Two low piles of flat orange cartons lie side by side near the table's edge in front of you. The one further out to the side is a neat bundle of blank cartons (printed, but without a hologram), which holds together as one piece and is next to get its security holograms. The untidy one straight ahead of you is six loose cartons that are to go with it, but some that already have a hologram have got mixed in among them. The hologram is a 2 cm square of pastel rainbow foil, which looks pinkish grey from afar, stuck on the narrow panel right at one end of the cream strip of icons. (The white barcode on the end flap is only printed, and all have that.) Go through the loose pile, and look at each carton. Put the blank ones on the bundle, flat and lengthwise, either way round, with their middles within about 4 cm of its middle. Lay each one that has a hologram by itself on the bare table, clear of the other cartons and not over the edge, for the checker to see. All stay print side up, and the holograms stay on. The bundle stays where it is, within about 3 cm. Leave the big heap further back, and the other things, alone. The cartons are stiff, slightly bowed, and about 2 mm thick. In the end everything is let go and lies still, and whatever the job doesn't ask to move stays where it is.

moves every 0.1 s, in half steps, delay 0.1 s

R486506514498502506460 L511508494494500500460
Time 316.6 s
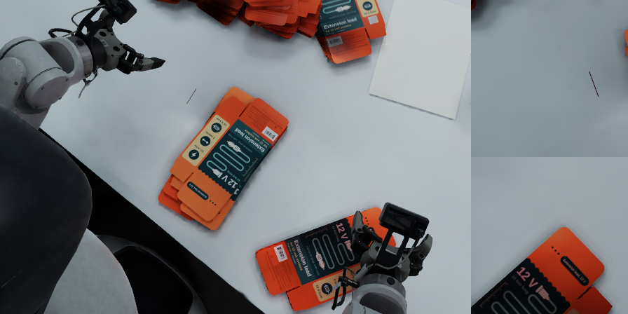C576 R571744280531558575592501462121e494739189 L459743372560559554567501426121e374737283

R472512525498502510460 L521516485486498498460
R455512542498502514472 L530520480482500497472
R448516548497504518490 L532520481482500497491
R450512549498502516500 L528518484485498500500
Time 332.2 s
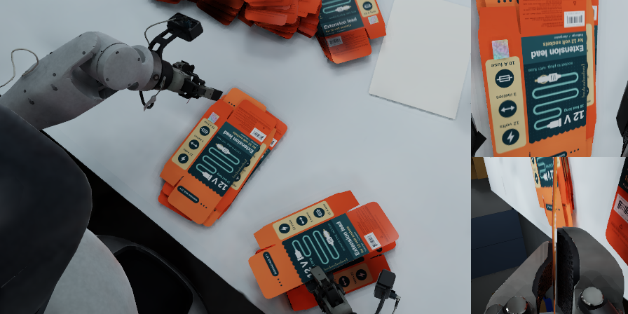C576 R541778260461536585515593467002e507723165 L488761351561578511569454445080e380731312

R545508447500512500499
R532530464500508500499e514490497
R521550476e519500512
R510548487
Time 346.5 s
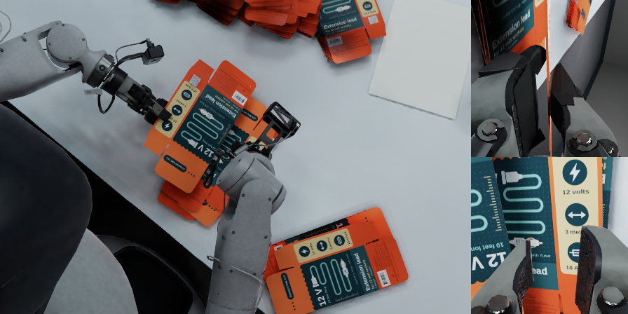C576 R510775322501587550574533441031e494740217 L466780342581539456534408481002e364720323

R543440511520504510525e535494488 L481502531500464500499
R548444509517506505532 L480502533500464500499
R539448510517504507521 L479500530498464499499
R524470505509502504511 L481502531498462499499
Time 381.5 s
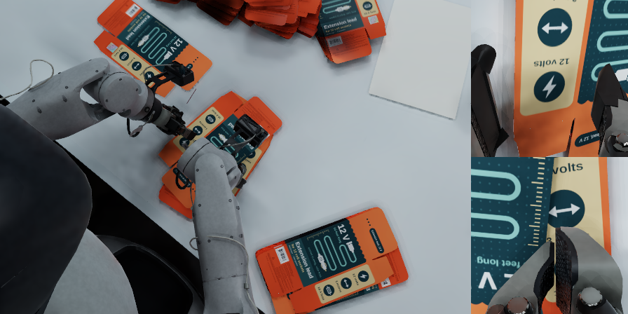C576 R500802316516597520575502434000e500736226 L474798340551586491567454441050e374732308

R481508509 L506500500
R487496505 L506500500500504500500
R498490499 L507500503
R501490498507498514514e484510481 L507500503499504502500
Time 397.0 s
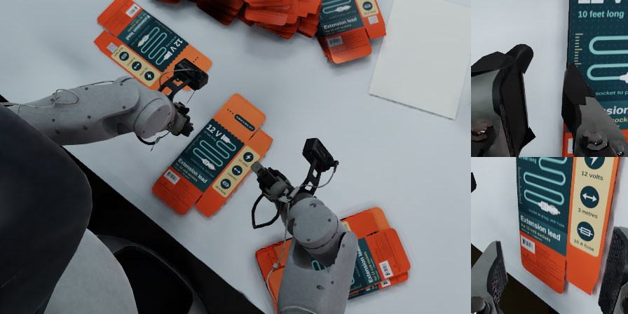C576 R514776310459567562556572459055e516731196 L475789341524595519577493437010e381729316

R500524478500496511494 L487546479502502516495
R500524478500496511500 L499540487501502507500
R497522477501494513500 L508548492
R496528472500494515492 L505544489
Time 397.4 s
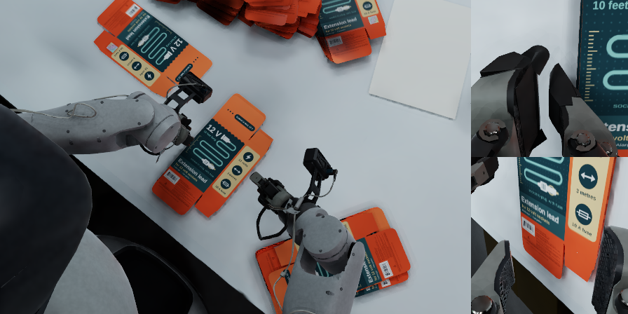C576 R513780306451563560551577462048e516732195 L473798339517596522577501436000e385730314

R495526474500494515493 L501530487
R497524477501494513495 L507512488
R496522479502494512500 L511504485
R498522484502496512494 L515500485
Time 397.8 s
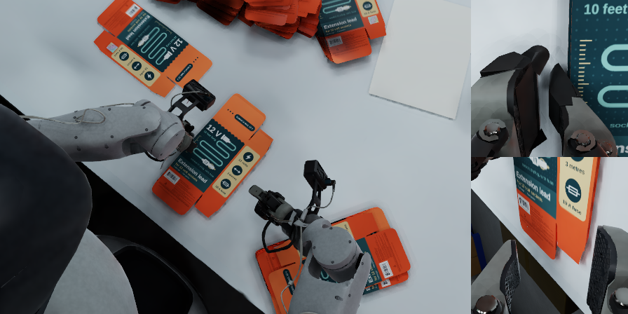C576 R511786300440556557545583466041e515732195 L475804337517596521576501436000e387731311

R497520486502498512494 L519498486e520506482
R496520488501498509500 L519498484e521508481
R497520490501496507500 L519498480
R496518494500498506500 L517500481
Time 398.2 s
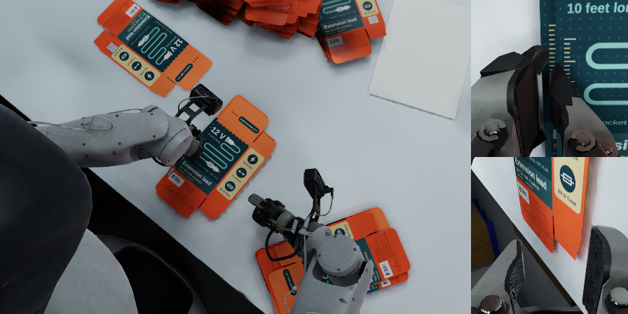C576 R510790297436552556540586467035e515732196 L478803334517596522576501435000e390732309

R494518498500498506500 L517500481
R496518500e511494509 L517500481
R497516503e513494505 L516500483
R501512498 L512500487
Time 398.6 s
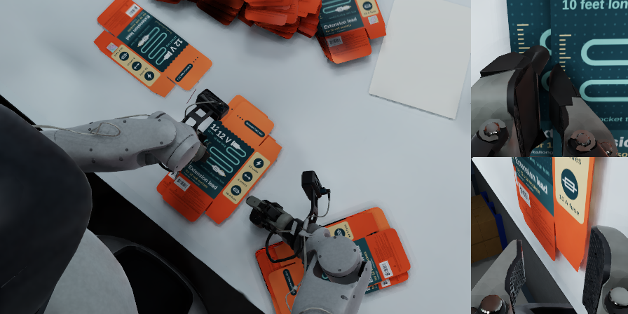C576 R509794297432548555537587468035e515732199 L482803331517596522577501436000e394732307

R502508501 L509500489e514506482
R502508501 L509500489e514506477
R499508502 L508502486
R499506502 L505502493
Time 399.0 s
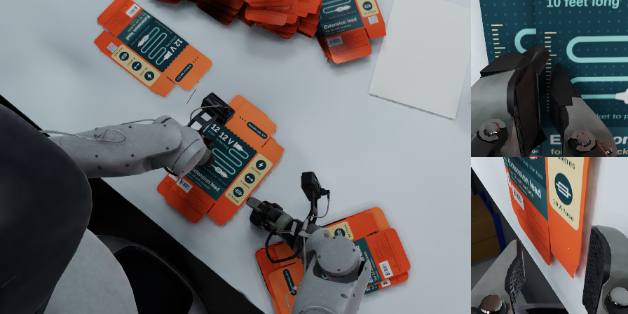C576 R509796297432549555537587468035e516732200 L485803329517596522576501435000e396733305

R498506504 L499496497
R498508504 L495490502
R498510504e508494501 L496488505
R499506502e510494497 L497492503
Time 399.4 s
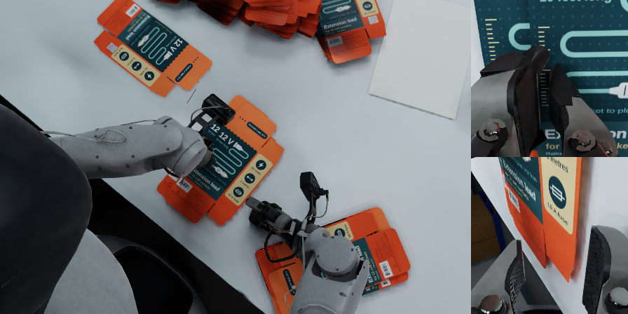C576 R509797297432549555537587468035e516732201 L485802328517596521576501435000e397733305

R503502497 L499496502e503502493
R503500497 Le504502491
R503498499
hold
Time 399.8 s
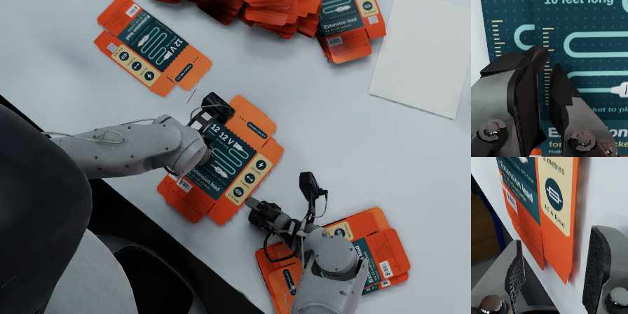C576 R509798297432549555537587468035e517732201 L485801329517596522576501435000e396733304

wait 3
R490502513 L484506502
R483504525 L469514502
R483510521 L476518501
R492516510 L492514499
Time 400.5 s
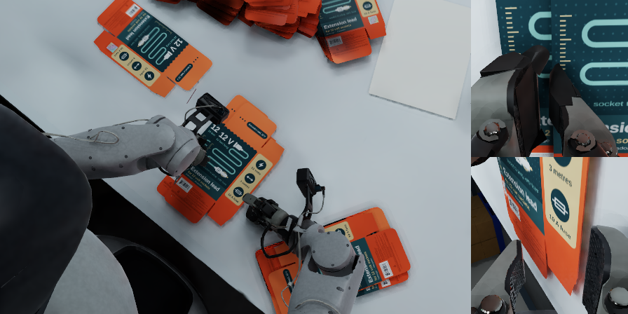C576 R507798300432549555537587468035e516732203 L481803328517596521576501435000e394734303

R497514503 L506508496
R496504505 L509506493
R494502504 L508506490
R494502504 L506506490e512504481
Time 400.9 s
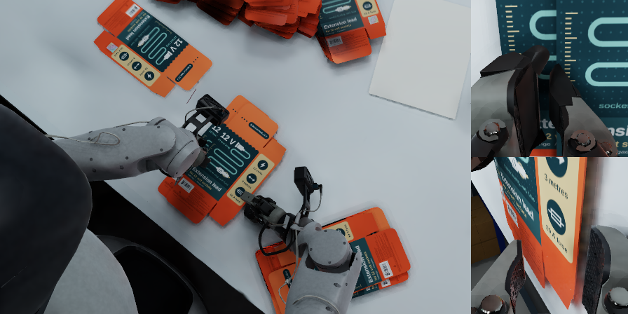C576 R506800301432549555537587468035e516732204 L482803328517596522577501436000e394734302

R491498505 L505506487e512504481
R491496505 L504506484
R495498502500500500489 L500506489
R500502500500500500489 L499506491
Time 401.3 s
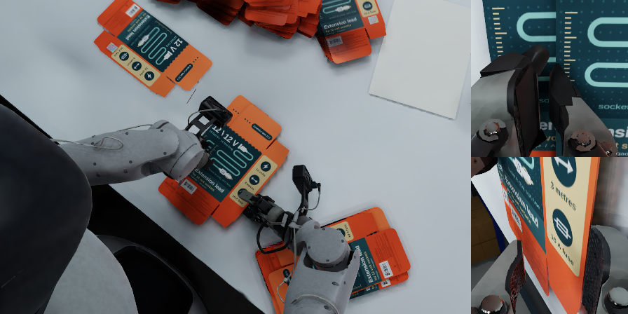C576 R505800302433549555537587468033e515733204 L484803327517596522577501436000e395734300

R503502497500500500481 L499506493
R504502495500500500486 L499506493
R507500494500500500480 L497506492
R507500494501500503486 L497506492
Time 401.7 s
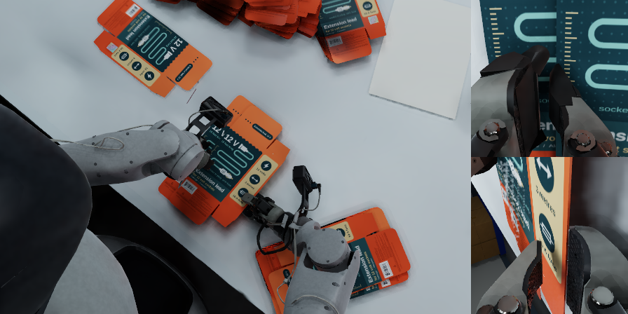C576 R506800301433549555537587468011e516733204 L484803327517596522577501436000e396734300

R506494496503500503492 L495482502496500498500e493502495
R503486497503502503492 L492456510495498496500e484502502
R500454500506502507493 L504430538497496481500
R497428501507500509493 L511422557495494470500
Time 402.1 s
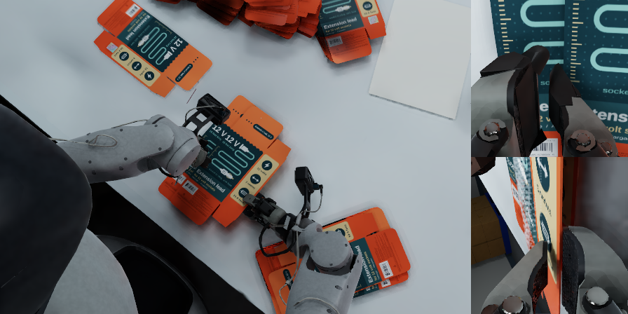C576 R506796301431545557534589471006e516732203 L483798328520596519577496436000e394735300

R499428502508500508495 L509432558494492472500
R500436500506500507500 L508444549495494474500
R498464499 L504468528499498487500
R502488501 L497490512
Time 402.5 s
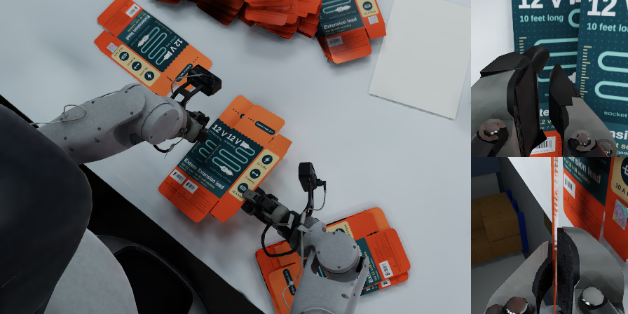C576 R505783301429538559529592475002e517731198 L486786336537592515576480439000e388735302

hold
L501498503
L501498503
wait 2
R515500485500504500499 L503478514499498491518
R528498468500510500499 L504456528496496483518
R541498452500514500499 L502452533496496483535
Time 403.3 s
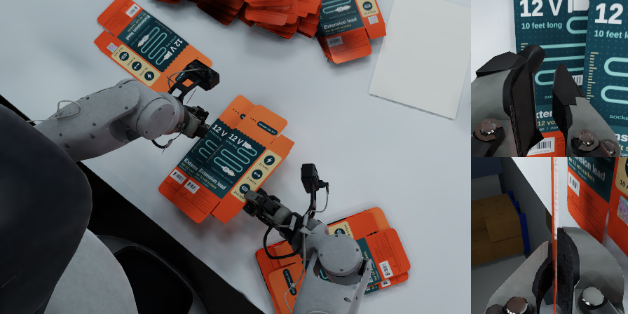C576 R507782300430538561528593474002e517731196 L486782338541590515576476439010e387735302

R546496445500514500499 L502454531497496486525
R546498445501514498499 L502458527495498485514
R546496445501514498499 L502460527495498485525e485492520
R545496443500516500499 L501460529496496488523e485492522
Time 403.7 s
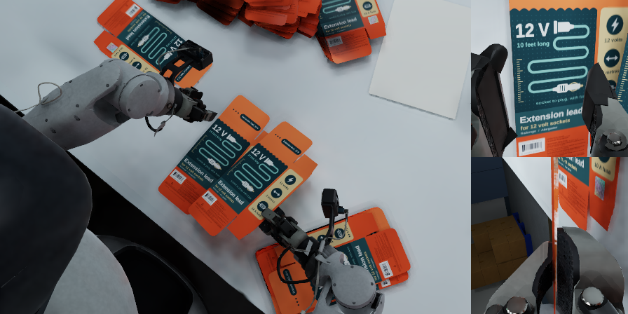C576 R516781290437537568525593472002e517728185 L487773344551585513573465442044e385734304

R548498442500516500499 L500456530498496488514
R529500460500510500499 L501472520499498491500
R530498463498510499499 L499478517499498493518
R538494455500512500499 L501472518496498490518
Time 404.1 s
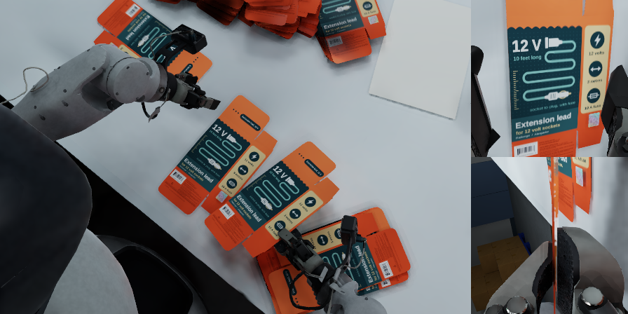C576 R524780280443537574522593470002e517724176 L487766348556582513572459443065e383733307

R550496443500516500499 L502466522496498488511e491494516
R530500463500510500499 L502478516499498493500e489492517
R529500462500510500499 L501490509
R541496454500514500499 L500498500
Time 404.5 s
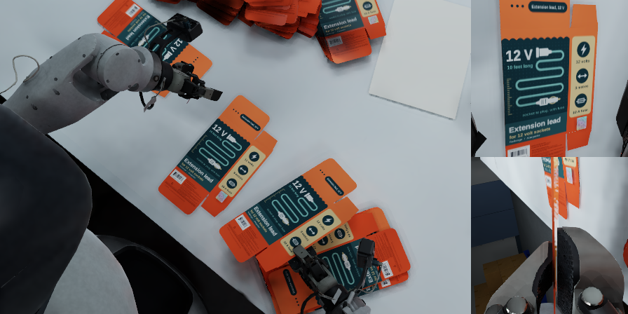C576 R531780272449537578520593469002e517721170 L487762352561578512570454445080e382732308

R550498443498516499499
R531500461500510500499
R531502461498510499499
R541498452500512500499 Le491494511
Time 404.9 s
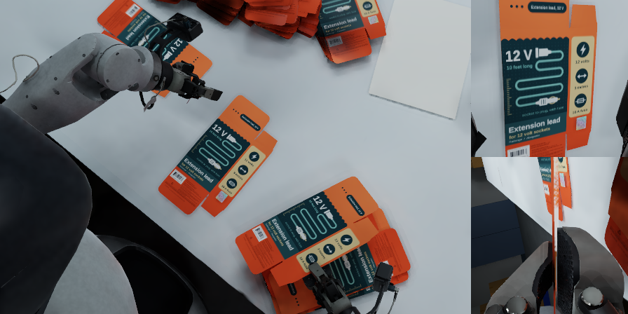C576 R539778263456537582517593468002e516717164 L488761352561578512570454445080e382732309

R550498443500516500499 Le490494513
R530502463498510499499
R523520471498508499499
R528534468500510500499
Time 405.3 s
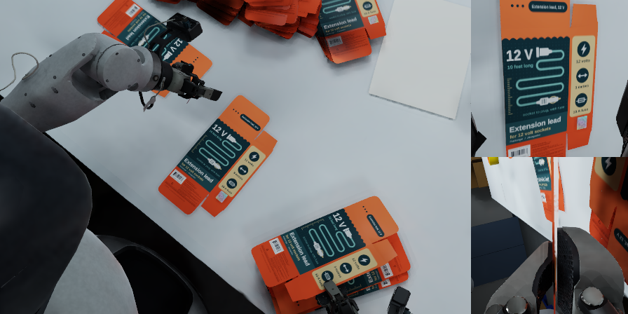C576 R547778254464537586514593466002e515714160 L487761352561578512570454445080e381732310

R520536478499508502499
R504530495
R500528500496500498514
R502528496491500496508
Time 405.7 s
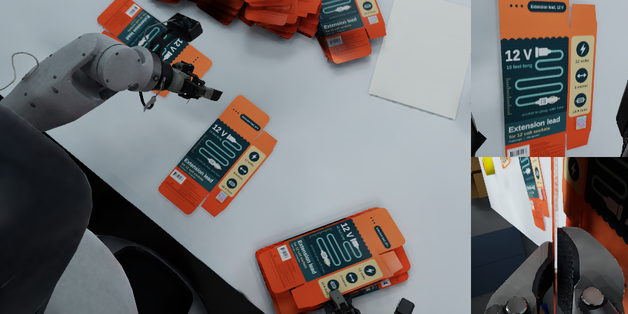C576 R550785250467538587513593465003e515716162 L488761351561578512570454445080e381731310

R502530496485500494516 Le493494512
R500532496483500495510 Le493494512
R498528499483500495517
R497524501483498493512
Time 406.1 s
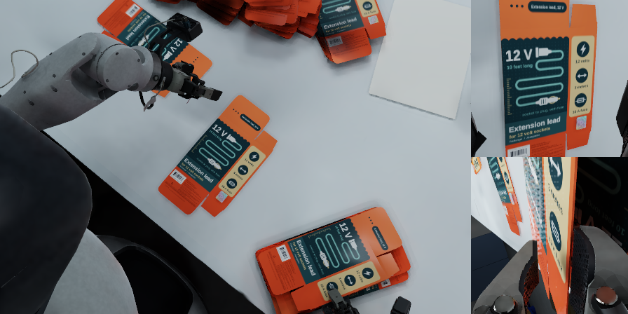C576 R550791249469548582516588455021e515716162 L487761352561578512570454445080e380731312

R502512486485498494512
R509504467487500495506
R513486462489500495500
R512470466489498495500
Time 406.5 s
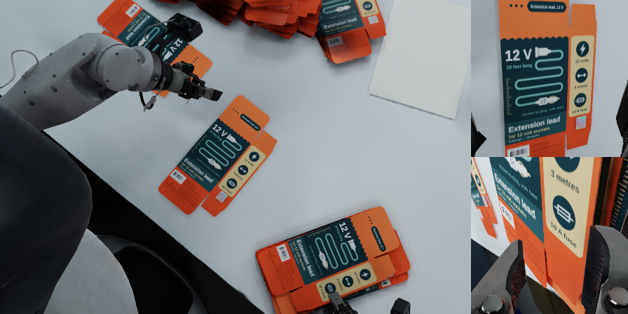C576 R551794247471557577519582447034e516713160 L488761351561578512570454445080e380731312

R502452494493498495500
R491442518498498495500e495474476
R487454521500496496500e492486484
R482474538499496491511
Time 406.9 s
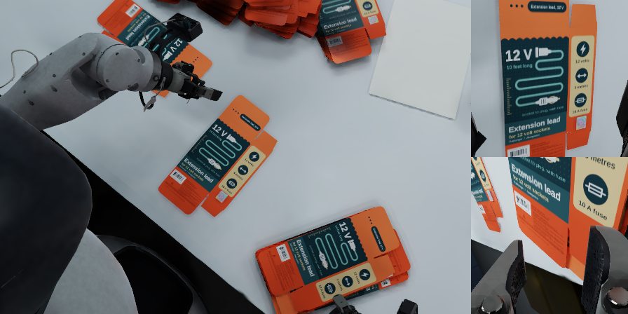C576 R552784245472562574522579443034e517706155 L487761351561578512570454445080e380731312

R475488557498496488511 Le494496508
R467486569500494489507 Le494494510
R477492545500494494500
R478492547500494494508
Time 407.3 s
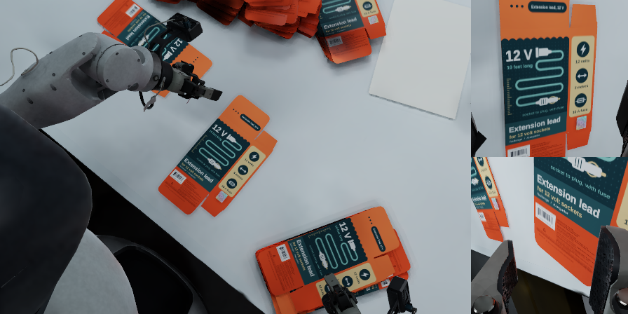C576 R548781254475565572529576442044e517706155 L487761352561578512570454445080e379730313

R476494559498496488508
R468486573501494487505
R476488548500496494500
R479488550500496494508
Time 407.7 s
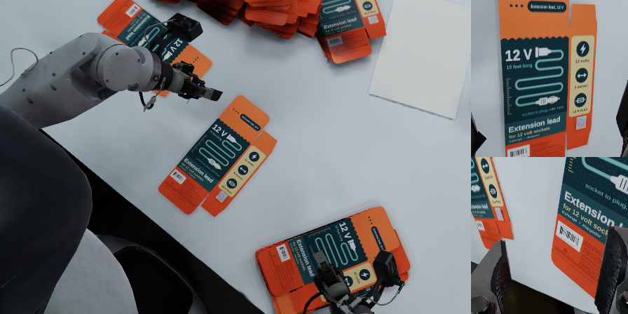C576 R544780265477568570536573441052e519709159 L488761351561578512570454445080e379730313

R478492560498496488508
R468486573501494487505
R477488551503496493500e498528527
R479488552502496494508e496530531
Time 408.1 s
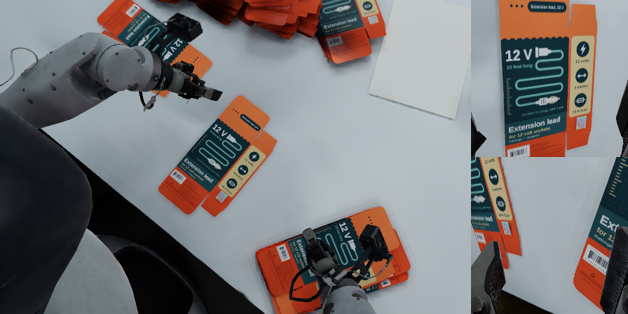C576 R539779276481570568543569441059e520714165 L487761351561578512570454445080e379730313

R475492561497496490508
R467484575501492487505
R476486553503494493500
R479488552500496494513
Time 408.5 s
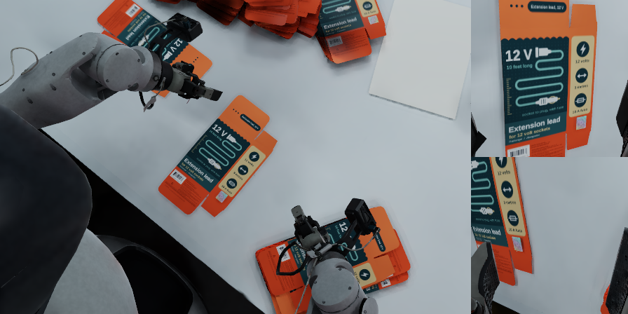C576 R535778286484573567549564442067e520719171 L487761351561578512570454445080e379730313

R477490562498496488513
R467484575500494489508
R475486550502496494500
R478482549502496494500
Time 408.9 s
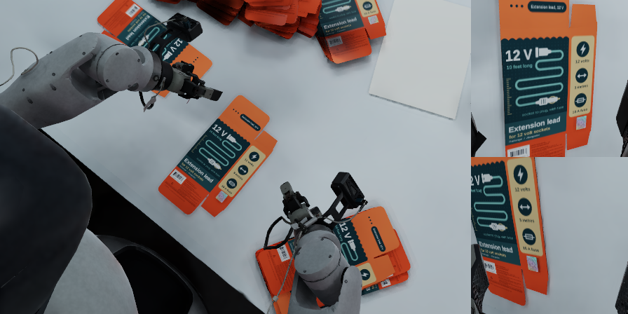C576 R531776297487575565555560442079e522723180 L487761351561578512570454445080e379730313

R476480557498496488500
R468470571500494489500
R478478549500494494500
R482474544500496494500
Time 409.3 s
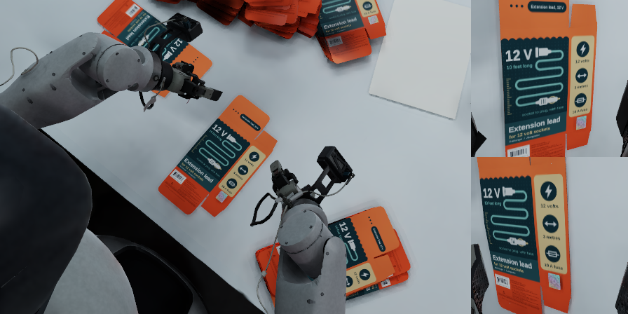C576 R527772307491576564560556443079e523726189 L487761351561578512570454445080e379730313

R484472545499496493500
R478464549500494494500
R483472541500498494500e497508544
R487482527e492510529
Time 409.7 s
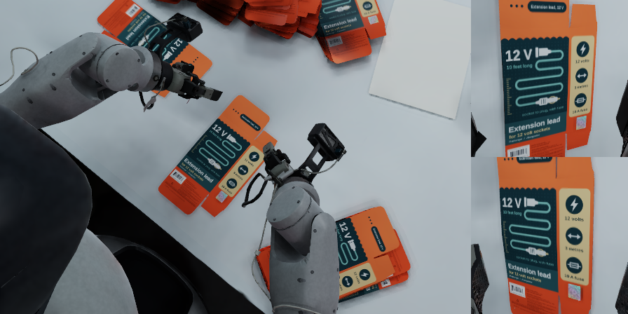C576 R524766316493577563565551444079e524726199 L487761351561578512570454445080e379730313

R486486523501498498500
R494488519
R492488520500498496500
R493490517
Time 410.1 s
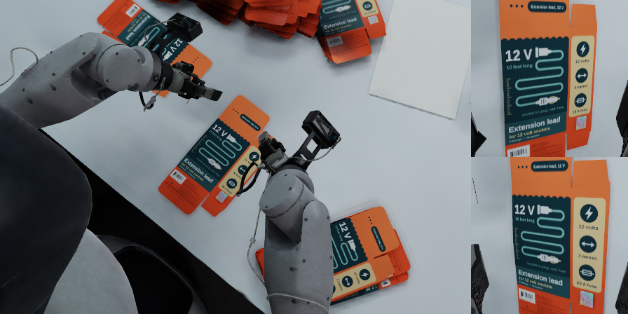C576 R522764320494577563566551445079e524727203 L487761351561578512570454445080e379730313

R492490514
R493492512499498497500
R493494512e489508515
R493494512e487510516
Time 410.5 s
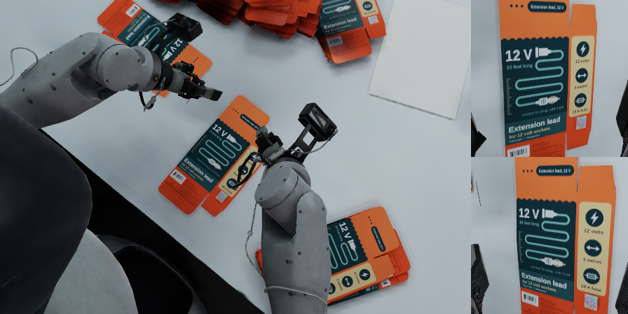C576 R521762323495578563568549445079e525726206 L487761351561578512570454445080e379730313

R494494510
R498498506
hold
hold
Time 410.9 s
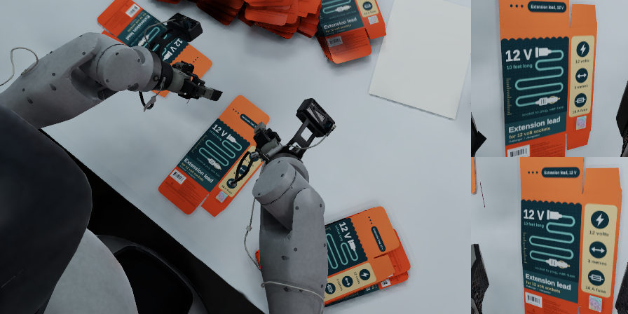C576 R520761324495578562568548445079e523727208 L487761351561578512570454445080e379730313

hold
hold
hold
hold
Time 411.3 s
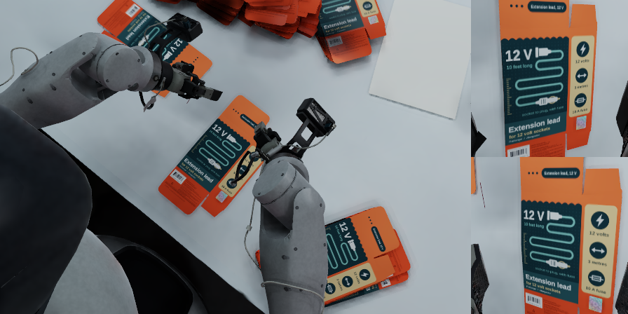C576 R520761325495578563568548445079e523727208 L487761351561578512570454445080e379730313

hold
hold
hold
hold
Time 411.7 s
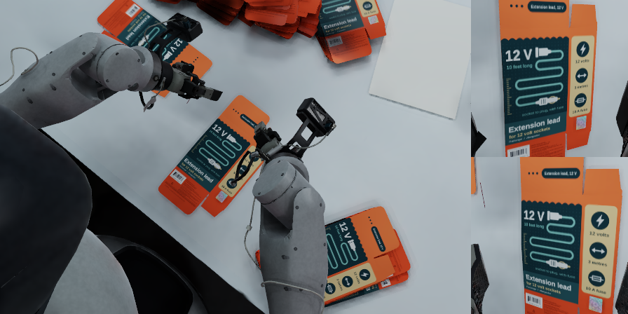C576 R520761325495578563568548445079e523727209 L487761351561578512570454445080e379730313

hold
hold
hold
hold
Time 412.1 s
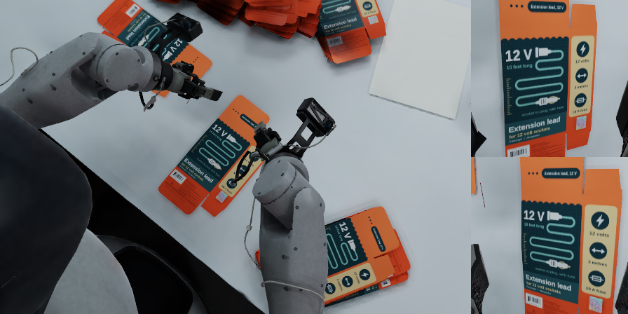C576 R520761325495578563568548445079e523727209 L487761351561578512570454445080e379730313

done
